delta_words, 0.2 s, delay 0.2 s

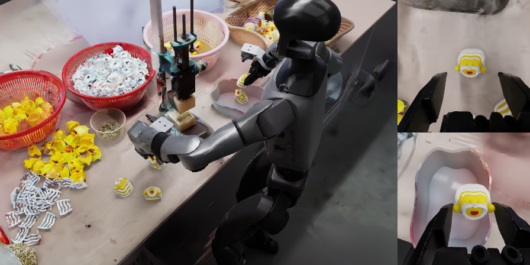R 167 899 1098, -49 85 21, 37 -2 93, 49. L -134 941 794, 12 93 35, 75 14 -64, 64. Camera 1004, 0 73 68, 100 0 0

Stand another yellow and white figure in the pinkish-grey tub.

R right 1 down 4 near 22 tipnear 3 ccw 5 tipright 4 close 14 L right 0 open 1
